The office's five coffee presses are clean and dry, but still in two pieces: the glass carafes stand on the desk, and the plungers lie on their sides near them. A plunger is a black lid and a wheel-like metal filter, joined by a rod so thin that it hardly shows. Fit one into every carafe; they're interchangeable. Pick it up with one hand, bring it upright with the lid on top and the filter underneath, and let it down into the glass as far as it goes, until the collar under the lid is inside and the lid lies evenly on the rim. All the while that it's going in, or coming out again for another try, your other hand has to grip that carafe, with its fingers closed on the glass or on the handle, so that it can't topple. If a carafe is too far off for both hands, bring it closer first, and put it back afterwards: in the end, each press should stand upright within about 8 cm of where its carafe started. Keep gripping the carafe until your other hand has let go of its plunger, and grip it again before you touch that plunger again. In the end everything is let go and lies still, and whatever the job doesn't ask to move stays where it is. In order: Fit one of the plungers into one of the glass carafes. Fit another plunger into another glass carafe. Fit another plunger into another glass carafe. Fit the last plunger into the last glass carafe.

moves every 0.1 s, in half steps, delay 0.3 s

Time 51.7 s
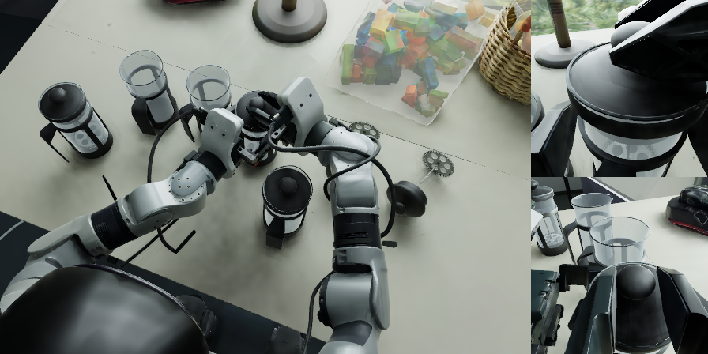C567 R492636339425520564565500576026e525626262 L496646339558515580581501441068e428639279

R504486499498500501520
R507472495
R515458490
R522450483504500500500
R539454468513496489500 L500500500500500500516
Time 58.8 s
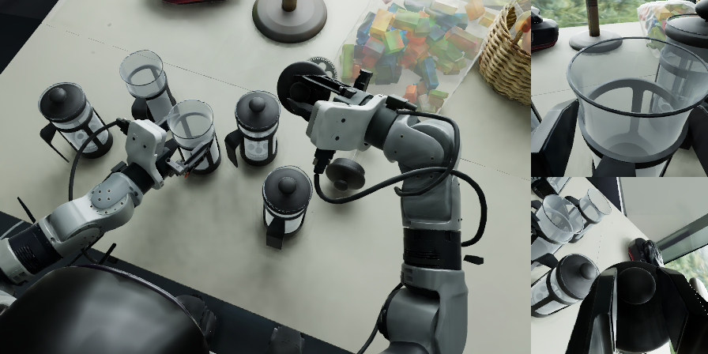C567 R504609328423523559528429564025e539616257 L469646334558515580581500441068e407632267

R401480533449516536490
R404502517443518525490
R406518505441516518490
R422528491446514509490
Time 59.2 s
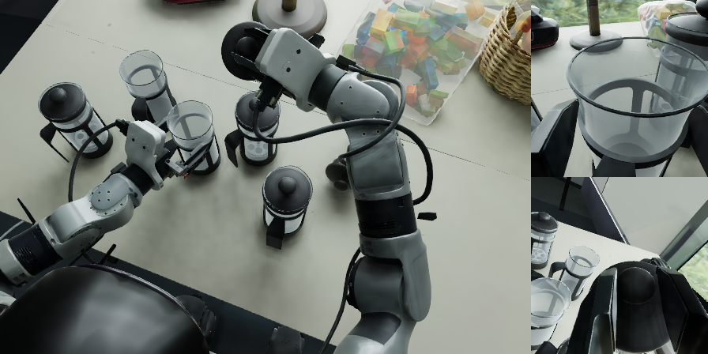C567 R487600337423513562552457574025e530612266 L469646334558515580581500441068e407632266

R434532484451512506490
R457528482464508501490
R466516483476504498490
R484506491489502498490
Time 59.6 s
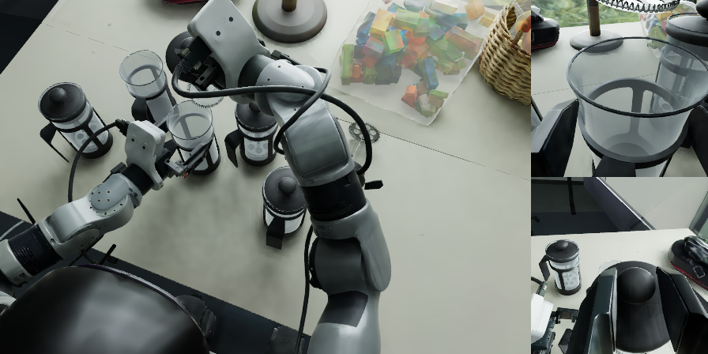C567 R471603337427526563563489577025e520609271 L469646334558515580581500441068e407632266

R489500493
R495494498
R492492496
R492492496
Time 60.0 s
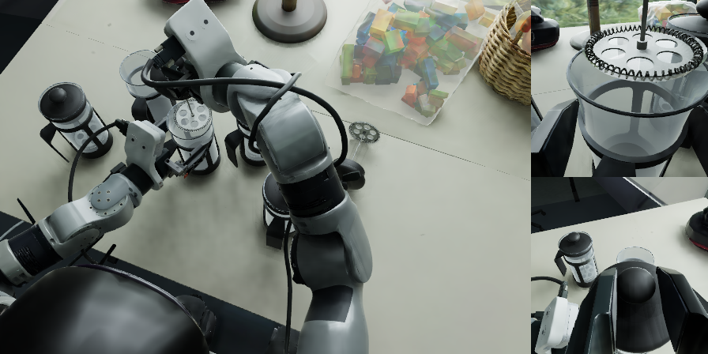C567 R466607335429536561565500576025e516607272 L469646334558515580581500441068e407632266

R492492496
R494492496
R495494498
R497496499
hold
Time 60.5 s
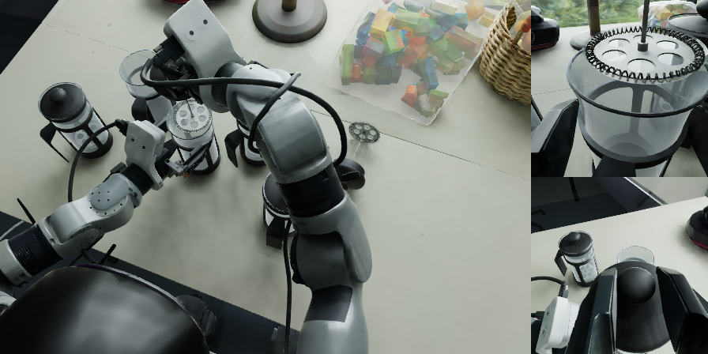C567 R466607335429536561565500576025e515607272 L469646334558515580581500441068e407632266

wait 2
R501504497500502504490
R502506493501502508490
R501512491501500508490
R498516494
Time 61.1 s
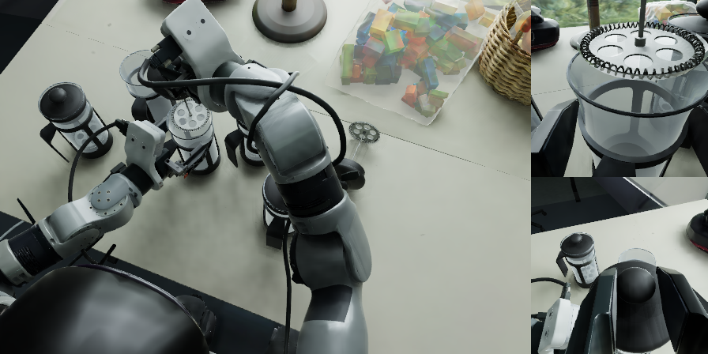C567 R465606335429536561565500576025e515607272 L469646334558515580581500441068e407632266

R499522498
R497528499
R497540499
R498546501
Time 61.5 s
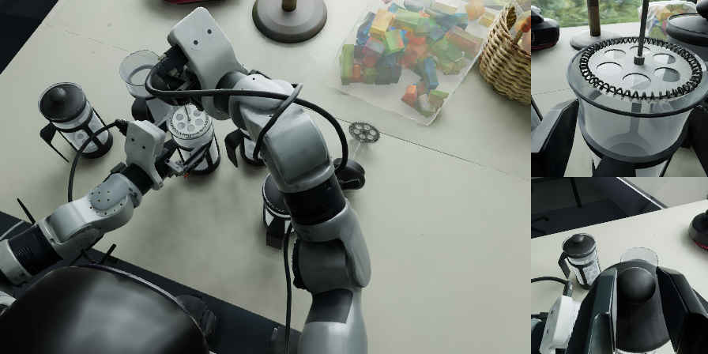C567 R466608334428533561565503576025e516611271 L469646334558515580581500441068e407632266

R498556501
R498560501
R496564500
R496564500
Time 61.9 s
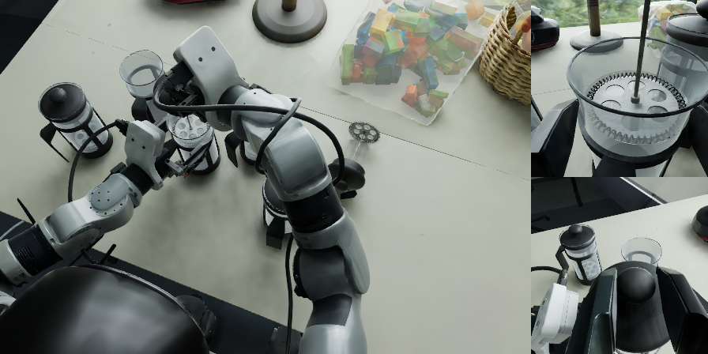C567 R466616334428533561565504576025e517616270 L469646334558515580581500441068e407632266

R496558500
R496552500
R496542500
R495536498
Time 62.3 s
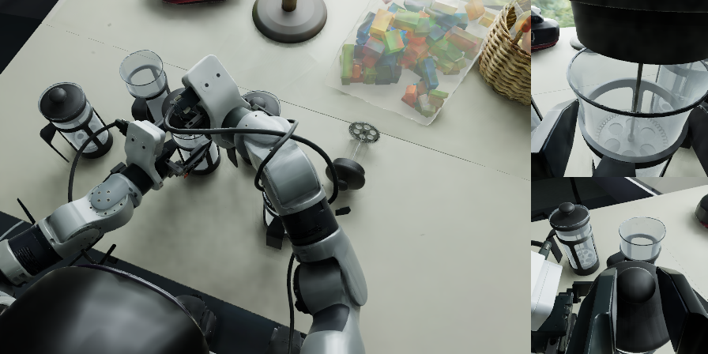C567 R466627334428533561566503575025e517623267 L469646334558515580581500441068e407632266

R495528498
R497524497
R497516497
R497510497
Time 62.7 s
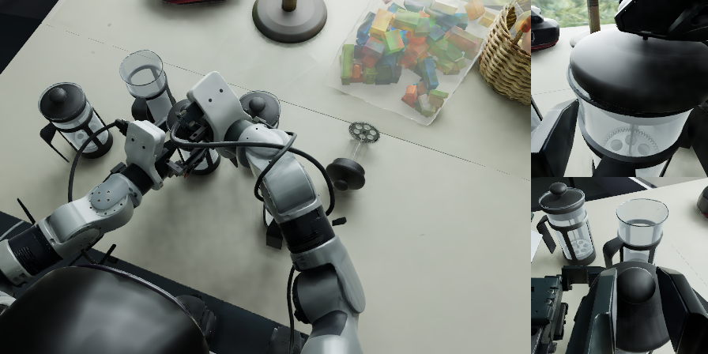C567 R466634334428533562566502575025e517626265 L469646334558515580581500441068e407632266

R495506498
R495506498
R497506497
R497506497
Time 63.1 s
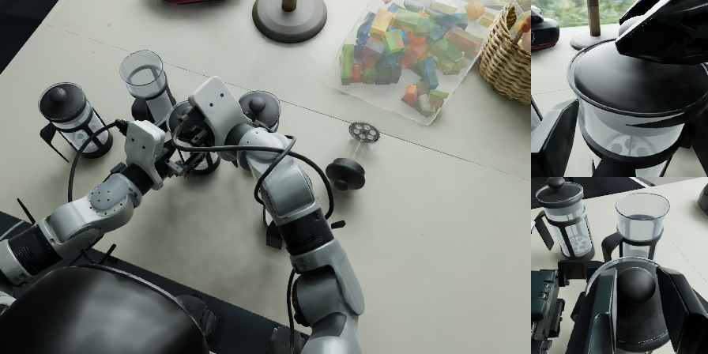C567 R466636334428533562566502575025e517627265 L469646334558515580581500441068e407632266

R497504497
R499504498
R499504498
hold
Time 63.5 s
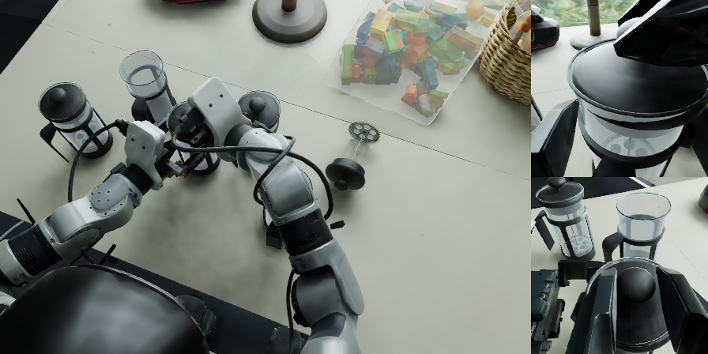C567 R466636334428532562565502576025e517627264 L469646334558515580581500441068e407632266

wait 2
R499502498499500498526
R499500498499500498526
R503486497500500500520
R507470497
R516454492
R526446488504502500500
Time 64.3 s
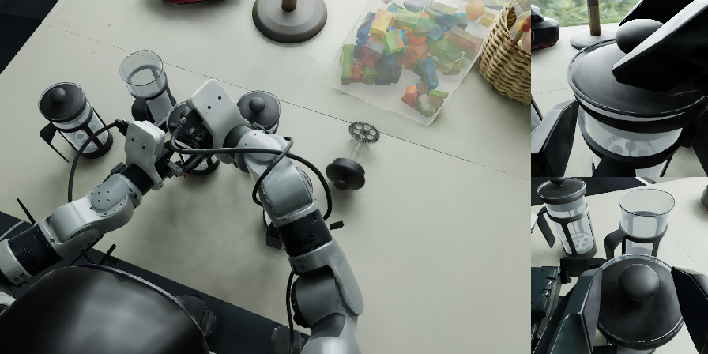C567 R465637333428534561565502576048e517627264 L469646334558515580581500441068e407632266

R546444491518498491500
R563446498532496484500
R577458506548490474500 L501494502
R571470508556486466500 L501488504
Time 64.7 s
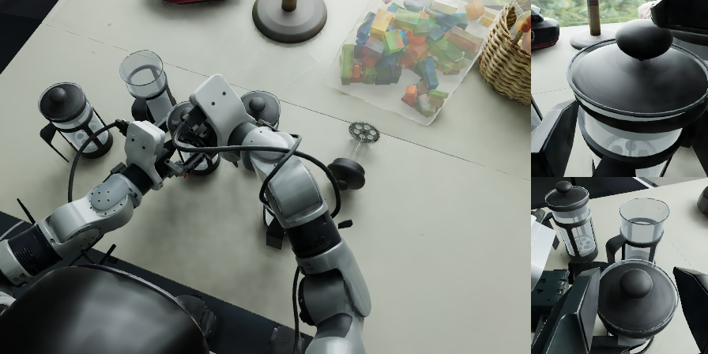C567 R469631332428533561565500576050e520626264 L469646334558515580581500441068e407632266

R571488508555482458500 L508486521
R570498504553482453500 L511488536
R572506499549482448500 L516498554
R573512494546480445500 L518512559
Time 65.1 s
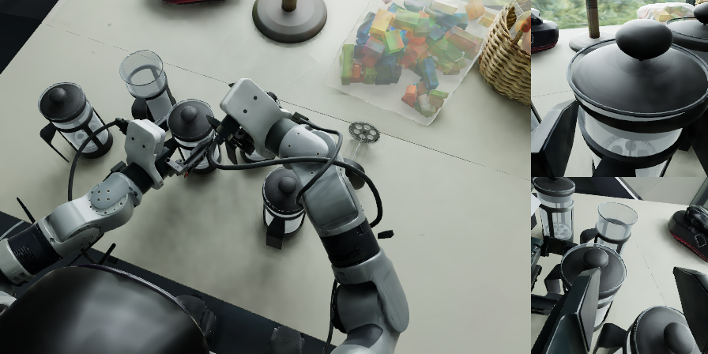C567 R482626332430529565558470576050e530624261 L469645334559514580581500441068e407632267

R573516490540480440500 L517520562495498504490
R574520485535480438500 L514524561495498504490
R574524481529478436500 L508526544498500505490
R573528477527478435500 L505526530
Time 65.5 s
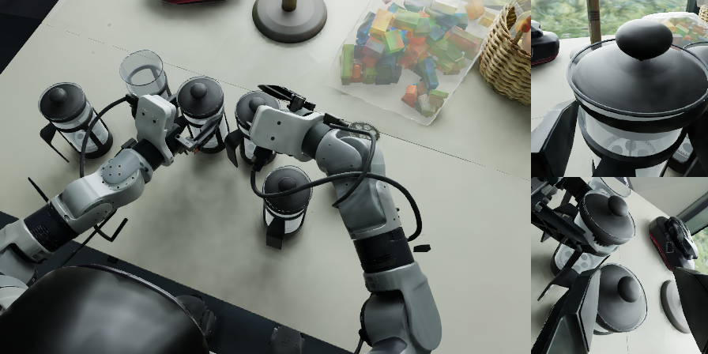C567 R494628331432534565533435569050e537622256 L473642344559512580581499441068e412633274

R572536471521476435500 L499518515
R571542467515474432500 L501510508
R571550463509474433500 L501504502500500500516
R574554458505474434500 L501504502498500501516
